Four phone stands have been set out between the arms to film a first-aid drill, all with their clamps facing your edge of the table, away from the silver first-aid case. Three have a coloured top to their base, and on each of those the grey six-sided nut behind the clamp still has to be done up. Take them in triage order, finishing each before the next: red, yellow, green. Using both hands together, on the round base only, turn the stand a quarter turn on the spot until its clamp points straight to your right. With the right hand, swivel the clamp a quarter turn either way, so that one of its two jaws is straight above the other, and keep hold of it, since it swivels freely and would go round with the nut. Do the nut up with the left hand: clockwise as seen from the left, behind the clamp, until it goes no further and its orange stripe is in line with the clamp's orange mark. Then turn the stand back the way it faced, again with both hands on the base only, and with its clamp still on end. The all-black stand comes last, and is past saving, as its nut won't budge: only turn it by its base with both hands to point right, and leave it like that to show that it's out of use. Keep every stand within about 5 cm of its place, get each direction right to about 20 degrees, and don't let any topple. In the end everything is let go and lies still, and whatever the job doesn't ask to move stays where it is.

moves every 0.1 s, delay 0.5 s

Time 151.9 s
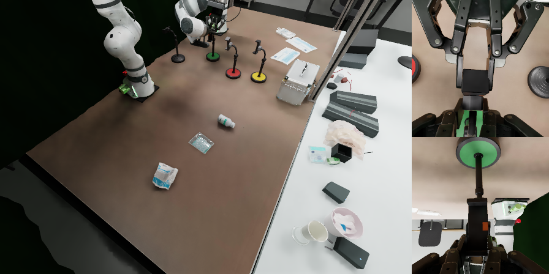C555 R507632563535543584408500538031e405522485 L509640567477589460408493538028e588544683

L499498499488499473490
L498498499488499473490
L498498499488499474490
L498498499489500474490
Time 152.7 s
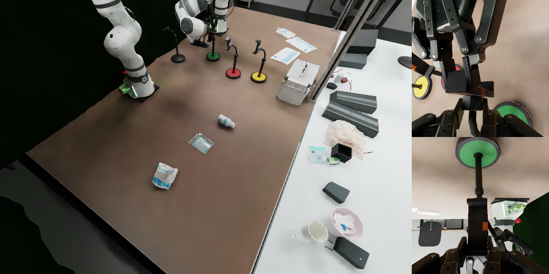C555 R507632563535543584408500538031e405522485 L510639567524577440420550533028e554524683

L497498499488500473490
R500500498 L497498499488500472490
R501500498 L497498499488500472490
R501500498 L496498499488500472490
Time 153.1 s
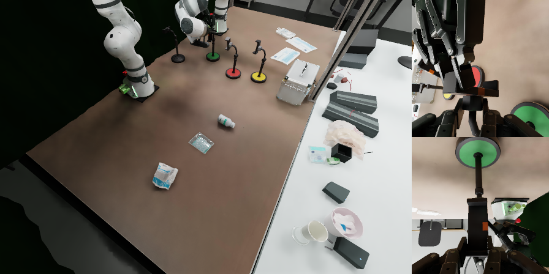C555 R507632563534543584408500538031e405522485 L510639567542561433436572526028e539522682

R501500498 L496498499489500472490
R501500498 L496499500489499472490
R501500498 L496499500492499480490e435532509
R501500498 L496500500495498487490e456523507
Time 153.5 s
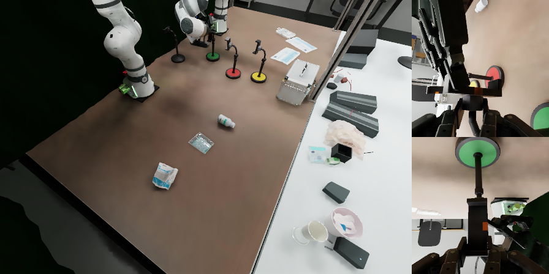C555 R507632563534542584407500538031e405522485 L511638567555540427458589517028e519523681

R500500498 L495500500498498494490
L495501500
L495501500
L495501501
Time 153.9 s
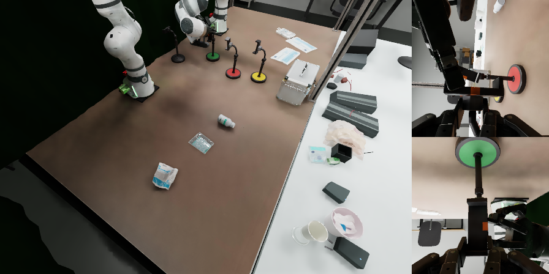C555 R507632563534542584407500538031e405522485 L511638567562517423482598507028e498530682

L495501501501499502490
L495501501
L495501501501499502526
L495501501501499502526
